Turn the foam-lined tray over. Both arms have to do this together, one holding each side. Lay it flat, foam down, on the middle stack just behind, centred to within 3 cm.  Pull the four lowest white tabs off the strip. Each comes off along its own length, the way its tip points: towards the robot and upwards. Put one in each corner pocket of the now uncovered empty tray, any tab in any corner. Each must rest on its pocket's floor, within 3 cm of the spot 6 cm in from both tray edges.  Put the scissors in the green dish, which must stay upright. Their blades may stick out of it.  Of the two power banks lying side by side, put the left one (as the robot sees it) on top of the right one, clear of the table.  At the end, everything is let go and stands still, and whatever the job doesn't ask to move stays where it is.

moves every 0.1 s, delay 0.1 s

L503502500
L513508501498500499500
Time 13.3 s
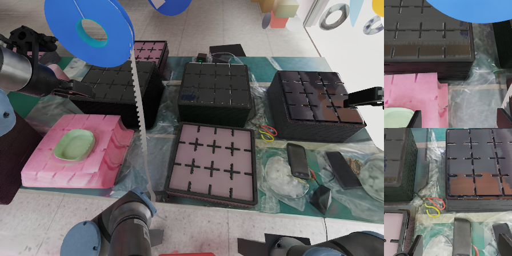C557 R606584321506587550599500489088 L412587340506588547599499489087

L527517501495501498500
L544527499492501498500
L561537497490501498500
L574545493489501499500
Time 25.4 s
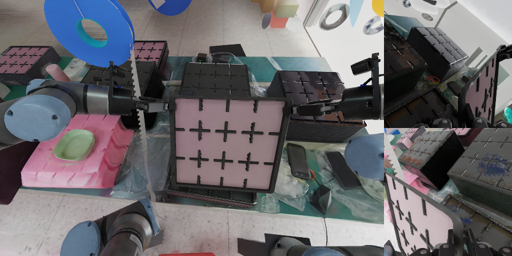C557 R563592326427558537567548557019 L482592334591538518537445425018

R498472498519472501490 L500470497520527503490
R498475499518473499490 L500474498520527506490
R498479500518473496490 L500477500521526509490
R499481501517473493490 L500480501521525512490
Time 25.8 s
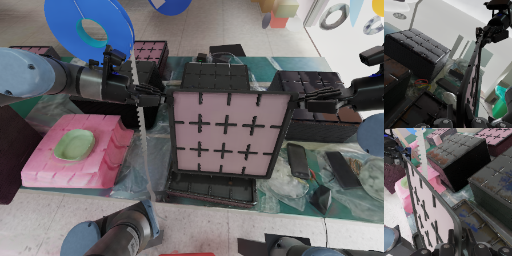C557 R563585326419552527551538577018 L482585333593538502519459411016

R499484502517474491490 L500482502521524514490
R499486502517475489490 L500484503521522516490
R500488503517477488490 L499486505522520518490
R500489504518478486490 L499487506523518519490
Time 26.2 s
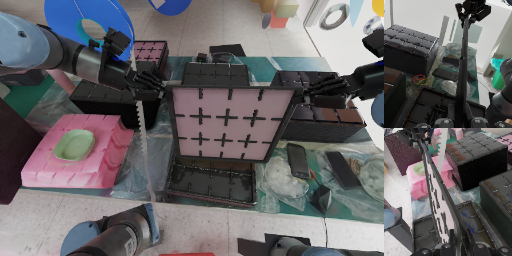C557 R563581326418555518535522591016 L483581333587548491504476403014

R500490505519481486490 L499489508524514521490
R500491507520484486490 L499489509525510521490
R500492509522488487490 L499490512526506521490
R501493511523491488490 L499489513527503521490
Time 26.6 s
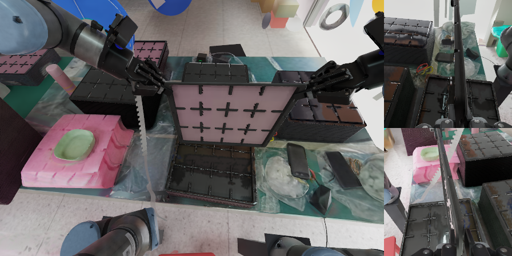C557 R563578327422561514521504598014 L482579334577564492493495400013

R501492515524494489490 L499489517528500521490
R501492518524495489490 L500489520528498520490
R501494521523497490490 L500491523527496519490
R502495523522498491490 L500491525526495517490
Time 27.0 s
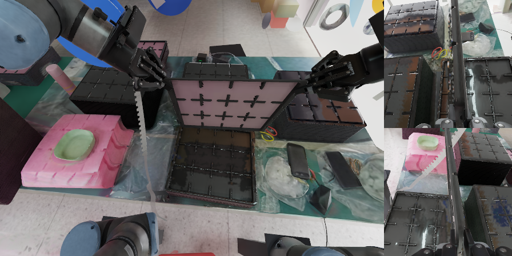C557 R563575330427565522514483598013 L482577338564577507491516402013

R501496521519499493490 L500492523522495514490
R501497522518499494490 L501493524521495512490
R501498522517499495490 L501494524520495511490
R501498523517499495490 L501495525519495510490
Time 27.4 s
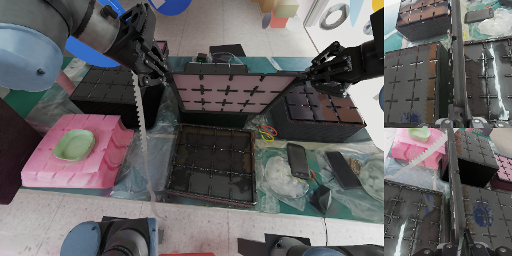C557 R564574335431565533512466593013 L482575343553581525491534406013

R501499519514499496490 L501496520515496508490
R501501520513499496490 L501497521514496507490
R500503520513499497490 L501498521514496506490
R500504522513499497490 L501499523515496505490
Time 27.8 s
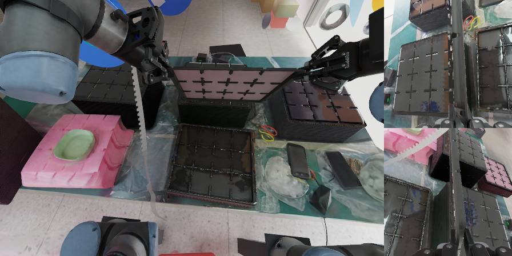C557 R564573340434563541510453588013 L482574349546581538491546412013

R500505524514499497490 L501500525515496505490
R500504519510499498490 L501500519512497504490
R499507518509499498490 L501503519511497503490
R499510518508499499490 L500506519509497503490
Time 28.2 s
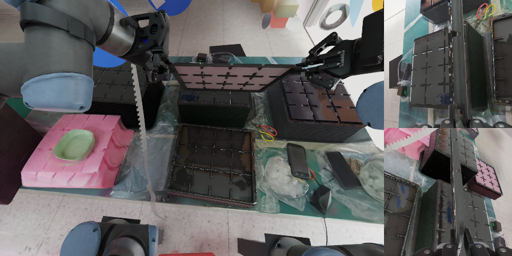C557 R565573345435560547508444582013 L482574354541577548492556417013

R499512519508499499490 L500509520509497503490
R498514520508499499490 L500511521509497503490
R498515521508500499490 L499512522509497502490
R498516521508500499490 L499512522509498502490
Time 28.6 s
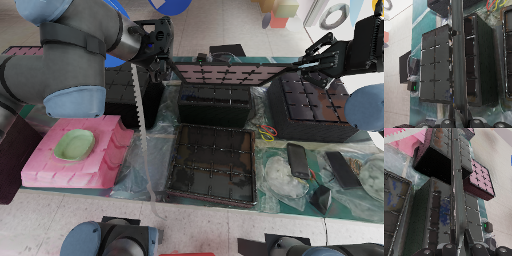C557 R565575350435557551507438578013 L482576358537574555492562422013

R498516521508500499490 L499512522509498502490
R498517520508499498490 L499513521508498502490
R498517520508499498490 L499514521508498502490
R498518520507499498490 L499515521508498502490
